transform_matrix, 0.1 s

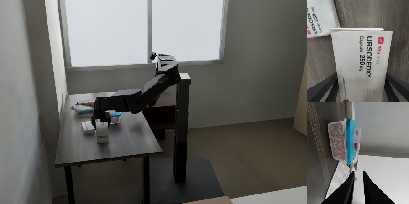R 378 -59 103, 97 24 -8, 7 6 100, 16. L 543 280 78, 3 -16 -99, -99 -15 -1, 73. Base. Camera 288 1880 829, -4 -94 -34, -100 4 0
right matrix: -0.245 0.071 0.967 0.378 0.969 0.059 0.241 -0.059 -0.040 0.996 -0.083 0.103; gripper: 0.016
left matrix: 0.143 -0.989 0.031 0.543 -0.976 -0.146 -0.165 0.280 0.167 -0.006 -0.986 0.078; gripper: 0.073
base: 0.000 0.000 0.000

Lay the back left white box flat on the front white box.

right matrix: -0.245 0.071 0.967 0.378 0.969 0.060 0.241 -0.059 -0.041 0.996 -0.083 0.103; gripper: 0.017
left matrix: 0.148 -0.989 0.025 0.541 -0.973 -0.150 -0.173 0.278 0.174 0.001 -0.985 0.074; gripper: 0.070
